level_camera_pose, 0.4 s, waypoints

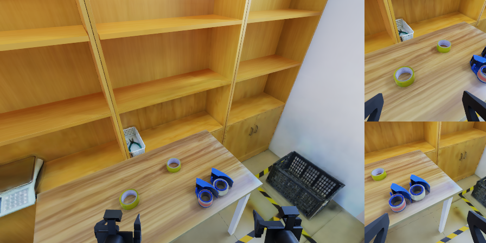R 293 618 296, -4 34 94, 100 3 3, 89. L -193 627 285, 0 38 92, 100 1 -1, 89. Base. Head 0 38. Camera 976, 0 61 79, 100 0 0
R573654324496534594600503503089 L452657321500538592600501499089 B500500500 E500500

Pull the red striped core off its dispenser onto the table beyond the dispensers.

B511484512
